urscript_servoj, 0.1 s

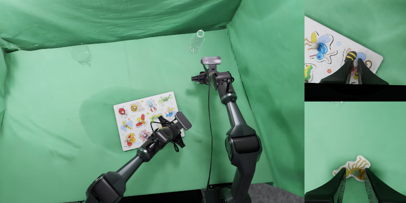R joints 0 133 -105 0 47 4, 537 -288 37, 34 -1 -94, -5 -100 -1, 27. L joints -51 127 -93 -5 37 7, 310 -117 27, 19 -31 -93, -84 -54 0, 11. Camera 251 -7 1037, 19 -2 -98, -10 -100 0
servoj([0.0052, 2.3205, -1.8398, -0.0080, 0.8228, 0.0678]) # right
rq_move(187) # right
servoj([-0.8981, 2.2253, -1.6186, -0.0904, 0.6533, 0.1174]) # left
rq_move(227) # left

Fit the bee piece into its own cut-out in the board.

rq_move(185) # right
servoj([-0.8965, 2.1925, -1.5162, -0.1196, 0.5208, 0.1486]) # left
rq_move(255) # left
